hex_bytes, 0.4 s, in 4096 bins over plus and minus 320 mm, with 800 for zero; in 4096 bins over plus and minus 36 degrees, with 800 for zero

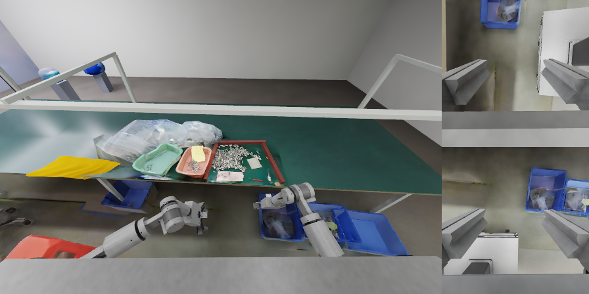R 248 863 381, 0 96 30, 100 0 1, 74. L -85 848 306, 31 93 17, 3 17 -99, 74. Base. Camera 966, 0 70 72, 100 1 0

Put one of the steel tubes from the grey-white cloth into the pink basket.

80080080080080080000080080080080080080000387A7DD7FA
